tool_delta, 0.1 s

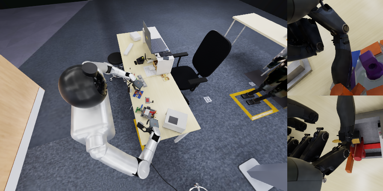R 34 1010 334, -34 94 2, 6 0 100, 38, tips 22 90 51, 6 152 132, -22 87 78, -43 102 82, -63 120 75. L -75 1055 778, -2 100 1, -87 -2 50, 10, tips 20 -60 64, 13 -124 130, -18 -101 59, -38 -117 63, -56 -130 67. Camera 1081, 0 83 56, 100 0 0

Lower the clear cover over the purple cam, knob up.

R500500500500500500502t500500500i500500500l500500500 L497499501500500508490t500500500i500500500
